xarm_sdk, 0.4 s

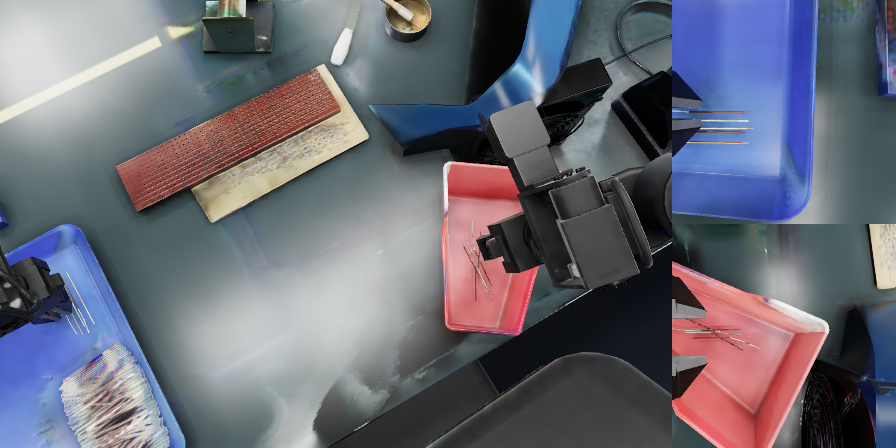R 217 -235 130, 21 -3 -98, -13 -99 0, 29. L 436 290 32, 0 0 -100, 4 -100 0, 8. Camera 161 24 836, 23 -13 -96, -49 -87 0
right.set_servo_cartesian([216.6, -235.0, 130.0, -179.9, -12.2, -7.4])
right.set_gripper_position(234)
left.set_servo_cartesian([435.9, 289.9, 31.7, 179.9, 0.2, 2.5])
left.set_gripper_position(67)

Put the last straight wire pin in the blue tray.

right.set_servo_cartesian([216.6, -235.1, 130.0, -179.9, -12.2, -7.4])
right.set_gripper_position(241)
left.set_servo_cartesian([439.8, 290.3, 86.6, 179.9, -0.5, 2.6])
left.set_gripper_position(241)
